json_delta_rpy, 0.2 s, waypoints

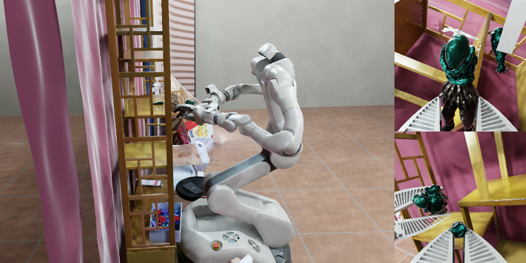R 375 -163 606, 81 56 -17, 51 -82 -26, 14. L 445 -77 633, 72 -70 -2, -28 -26 -92, 51. Camera 539 1724 1172, -10 -93 -34, -99 10 0

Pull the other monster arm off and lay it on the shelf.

{"right": {"position": {"x": 16.9, "y": -31.9, "z": 10.0}, "rotation": {"roll": -2.4, "pitch": -2.2, "yaw": -3.6}, "grip": 0.00}, "left": {"position": {"x": -1.1, "y": -0.7, "z": 0.8}, "rotation": {"roll": 0.0, "pitch": -0.1, "yaw": 0.0}, "grip": 0.09}}
